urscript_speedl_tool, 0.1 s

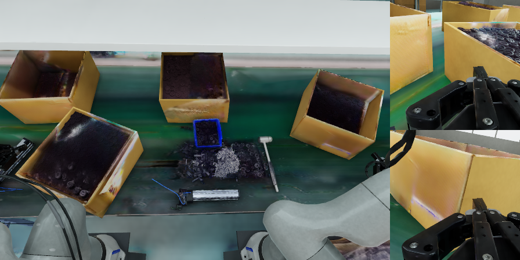R 778 829 364, -34 6 94, 92 -17 35, 0. L -629 787 360, 78 16 60, 62 -11 -78, 0. Camera 942, 3 87 50, 100 -3 0

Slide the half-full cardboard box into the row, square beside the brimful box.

speedl(in_tool([-0.008, 0.081, 0.011, -0.23, -0.04, 0.69]), a=5) # right
rq_move(254) # right
speedl(in_tool([-0.034, 0.070, -0.099, -0.20, 0.15, 0.67]), a=5) # left
rq_move(255) # left
